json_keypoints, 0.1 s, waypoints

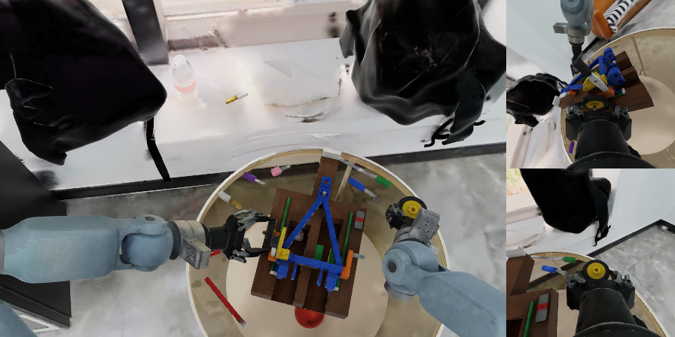R 634 -179 90, 68 -3 -73, -4 -100 0, 71. L 437 106 140, 51 -65 -57, -80 -11 -60, 72. Camera 129 17 1232, 37 15 -92, 39 -92 0
{"right": {"points": [552.1, -175.5, 178.1, 635.9, -133.7, 90.1, 631.8, -225.1, 90.5]}, "left": {"points": [375.2, 183.8, 207.7, 400.1, 101.3, 112.4, 473.2, 111.4, 167.2]}}

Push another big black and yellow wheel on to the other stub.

{"right": {"points": [537.5, -180.2, 203.6, 609.6, -146.4, 110.4, 613.6, -196.5, 108.8]}, "left": {"points": [374.1, 183.2, 207.8, 401.6, 101.3, 113.9, 470.4, 110.8, 165.7]}}
